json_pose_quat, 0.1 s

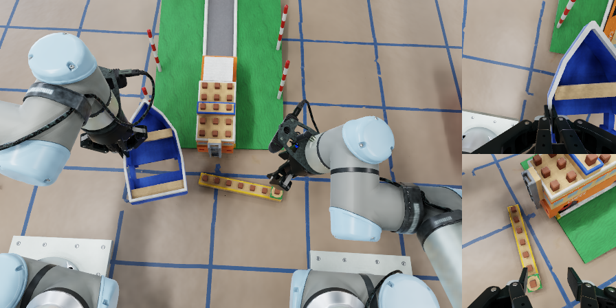R 296 -149 127, 18 35 -92, 89 -46 0, 59. L 278 188 218, 0 0 -100, 20 -98 0, 6. Camera -4 -44 900, 39 1 -92, 5 -100 1
{"right": {"position": [0.296, -0.149, 0.127], "rotation": [0.105, -0.837, -0.509, -0.173], "gripper": 0.059}, "left": {"position": [0.278, 0.188, 0.218], "rotation": [0.001, -0.995, -0.102, -0.002], "gripper": 0.006}}

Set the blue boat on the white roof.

{"right": {"position": [0.283, -0.162, 0.113], "rotation": [0.125, -0.806, -0.549, -0.181], "gripper": 0.060}, "left": {"position": [0.278, 0.188, 0.217], "rotation": [0.001, -0.995, -0.102, -0.001], "gripper": 0.000}}
